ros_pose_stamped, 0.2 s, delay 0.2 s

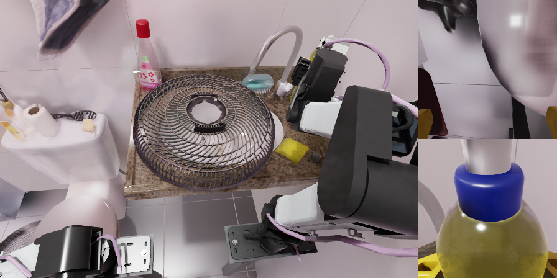R 374 -370 215, 83 -54 -11, -55 -84 -2, 53. L -55 438 -418, -15 2 -99, 99 -3 -15, 94. Camera -87 0 553, 58 -11 -81, -11 -99 6
right_pose: {position: {x: 0.3741, y: -0.3702, z: 0.2145}, orientation: {x: 0.714, y: -0.217, z: 0.640, w: 0.184}}
right_gripper: {position: 0.0530}
left_pose: {position: {x: -0.0549, y: 0.4382, z: -0.4178}, orientation: {x: -0.717, y: -0.693, z: 0.045, w: 0.060}}
left_gripper: {position: 0.0944}

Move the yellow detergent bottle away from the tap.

right_pose: {position: {x: 0.3403, y: -0.3735, z: 0.1848}, orientation: {x: 0.741, y: -0.248, z: 0.591, w: 0.200}}
right_gripper: {position: 0.0135}
left_pose: {position: {x: -0.0197, y: 0.4516, z: -0.3595}, orientation: {x: -0.730, y: -0.679, z: 0.011, w: 0.069}}
